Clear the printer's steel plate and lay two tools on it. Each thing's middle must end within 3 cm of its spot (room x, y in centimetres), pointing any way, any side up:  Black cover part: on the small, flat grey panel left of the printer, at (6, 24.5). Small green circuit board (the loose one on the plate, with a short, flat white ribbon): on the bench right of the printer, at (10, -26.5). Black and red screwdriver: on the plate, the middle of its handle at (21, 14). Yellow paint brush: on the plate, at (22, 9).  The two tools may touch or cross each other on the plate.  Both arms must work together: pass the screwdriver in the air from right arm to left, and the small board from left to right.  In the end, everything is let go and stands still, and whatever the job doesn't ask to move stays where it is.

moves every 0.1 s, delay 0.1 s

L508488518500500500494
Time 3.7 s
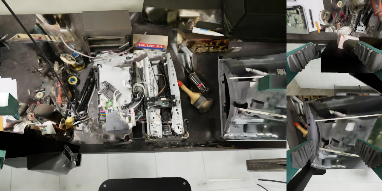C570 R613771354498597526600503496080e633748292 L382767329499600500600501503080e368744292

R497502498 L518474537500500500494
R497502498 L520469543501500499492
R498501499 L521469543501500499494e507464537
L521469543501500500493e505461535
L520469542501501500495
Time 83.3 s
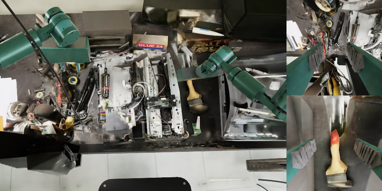C570 R551820389494595531599502514080e603724320 L436765373495600495600505500044e389685330

R502499497
R501497497
R502498497499499500500
R501499497
R502499498499500500500
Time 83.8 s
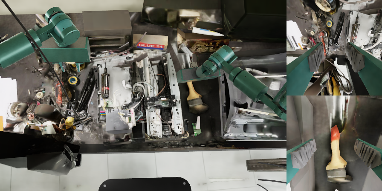C570 R551820386494596528599502514080e604723320 L436765373495600495600505500044e389685330

R502499498
R501499498499500500500
R501499498
R501499498499500500500
R501499498
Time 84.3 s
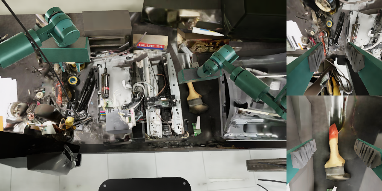C570 R552819385494596527599502514080e605723320 L436765373495600495600505500044e389685330

R501499498499499500500
R502499499
R501499499
R501499498499500500500
R501499498
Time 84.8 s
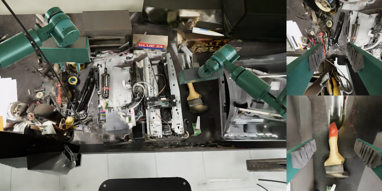C570 R553819384494597525599502515080e606723320 L436765373495600495600505500044e389685330

R501499498
hold
hold
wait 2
R502505487495499498500e496502499
R503516456486496495500e492510494
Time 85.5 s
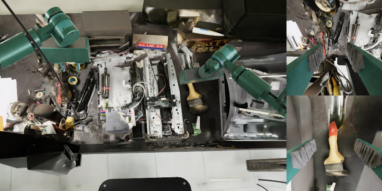C570 R554819383495597524599502516080e607724320 L436765373495600495600505500044e389685330

R505520435480495494500e492515489
R503514446484496495500e493513491
R501506478494498498500e497506496
R500501496
hold
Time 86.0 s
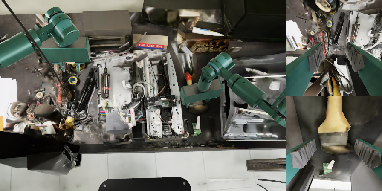C570 R556826360502600500598498521080e604729316 L436765373495600495600505500044e389685330

hold
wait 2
R500505501502499500500e502504497
R500513502507497502500e510513490
R501514502508496502500e514514489
R502508499503498500500e506507495
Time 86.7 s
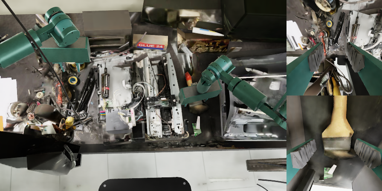C570 R555828362499600507597499525080e606731315 L436765373495600495600505500044e389685330

hold
R500503500
R500504500
hold
hold
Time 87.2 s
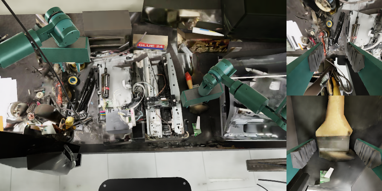C570 R556830362500600509597498525080e608732313 L436765373495600495600505500044e389685330

hold
R500501500
R500502500
R500502500
R500502500
R500502500
R499502500
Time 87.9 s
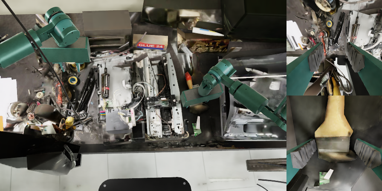C570 R556831362500600509597498525080e607732313 L436765373495600495600505500044e389685330

R500502500
R500500500
R500500500
hold
R500499500
R501498500
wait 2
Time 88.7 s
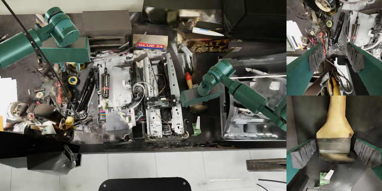C570 R556830362500600509597498526080e607732313 L436765373495600495600505500044e389685330

R500500500500500500495
R500500500500500500495
R500500500500500500492
R500500500500500500492
R500500500500500500492
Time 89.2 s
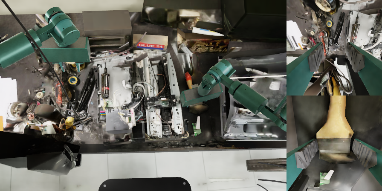C570 R556830362500600509597498526070e607732313 L436765373495600495600505500044e389685330

R500500500500500500492
R500500500500500500492
R500500500500500500492
R500500500500500500492
R500500500500500500495
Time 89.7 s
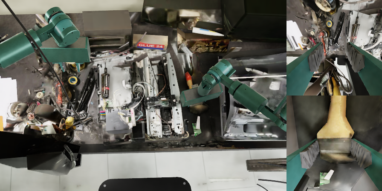C570 R556830362500600509597498526062e607732313 L436765373495600495600505500044e389685330

R500500500500500500506
R500486500
R500472500
R501459500
R501449501
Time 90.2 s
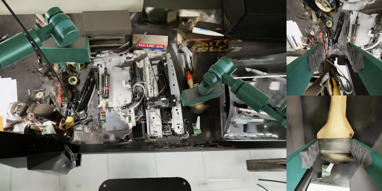C570 R555823361500600509597498526062e610731315 L436765373495600495600505500044e389685330

R501447501
R501447501
R480457502504499504500
R460468502507497508500
R453471500507496509500
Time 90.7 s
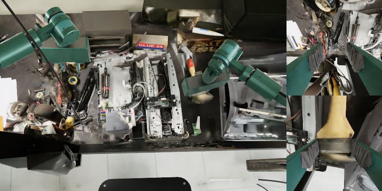C570 R551796362496599513596500526062e615722320 L436765373495600495600505500044e389685330

R452471500508496509500
R452471500508496508500
R453471500507497508500
R452470500507497509500
R452470500508496509500
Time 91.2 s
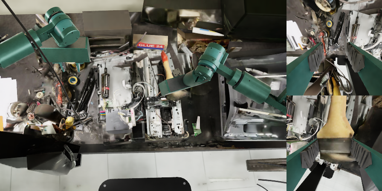C570 R525782361479595525593512534062e607721321 L436765373495600495600505500044e389685330

R473483500505497505500
R494496500
hold
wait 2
R497502502e496500500
R488506506499501501500e489501498
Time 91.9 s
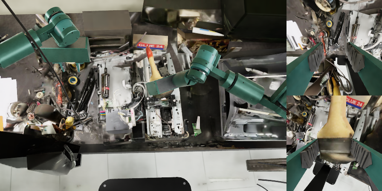C570 R514775361471591529591517538062e601721321 L436765373495600495600505500044e389685330

R476511510499502503500e480503496
R467517512499503505500e473504493
R462522511499503505500e468504491
R460527509499502504500e463502489
R460532504499502503500e460502486
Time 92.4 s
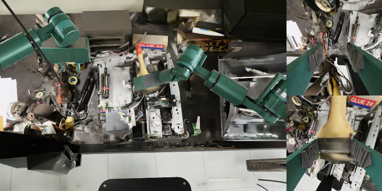C570 R500784368467590530592523533062e589722318 L436765373495600495600505500044e389685330

R464534498498501502500e461501485
R467534491e464499484
R471532486e468499484
R477527484e474498486
R484520486499499500500e481498489
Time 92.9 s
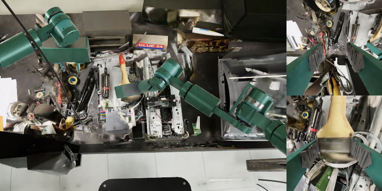C570 R483802365465589528592526531062e570722310 L436765373495600495600505500044e389685330

R491512491e488499493
R496504495e496500498
hold
hold
hold
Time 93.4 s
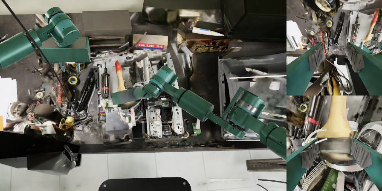C570 R480807362466590528591525532062e565721307 L436765373495600495600505500044e389685330

hold
R500501500500500500490
R500502500
R500503500
R500503500
R499502500
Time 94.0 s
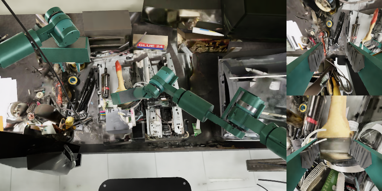C570 R480807362466590528591525532062e565721307 L436765373495600495600505500044e389685330

R499502500
R500500500
R500500500
hold
hold
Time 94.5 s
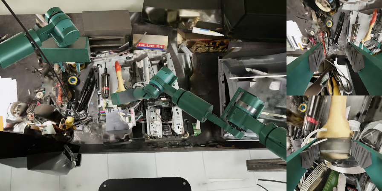C570 R479808362465590528591525532062e564721307 L436765373495600495600505500044e389685330

R500500500500500500514
R500500500500500500514
R500500500500500500509
hold
hold
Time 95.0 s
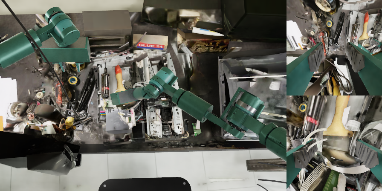C570 R479808362465590528591525532075e565721307 L436765373495600495600505500044e389685330

hold
R505478496
R510455492
R524457495500499497500
R534464498499499495500
R537465499499499495500
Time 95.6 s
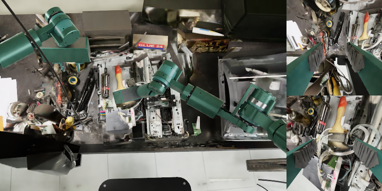C570 R485792358467591526591524532075e575723312 L436765373495600495600505500044e389685330

R538465499499499496500
R538465499499500495500
R538465499499500495500
R521479500
R506496501
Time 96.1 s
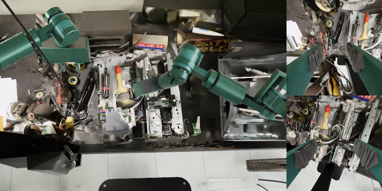C570 R505774358474594524593517533075e589718320 L436765373495600495600505500044e389685330

hold
hold
hold
hold
hold
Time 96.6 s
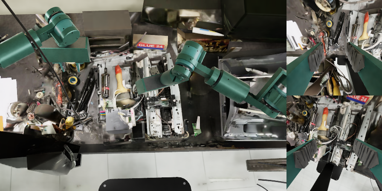C570 R506773359475594525593516533075e590717321 L436765373495600495600505500044e389685330

hold
hold
hold
hold
hold
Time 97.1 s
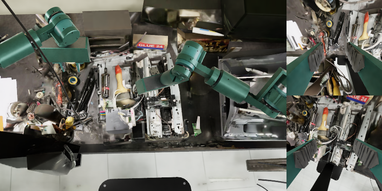C570 R506773359475594525593516533075e590717321 L436765373495600495600505500044e389685330

hold
hold
hold
hold
hold
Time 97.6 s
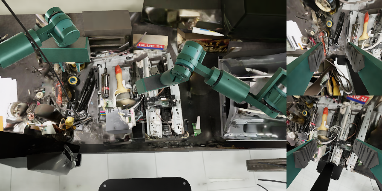C570 R506773359475594525593516533075e590717321 L436765373495600495600505500044e389685330

done
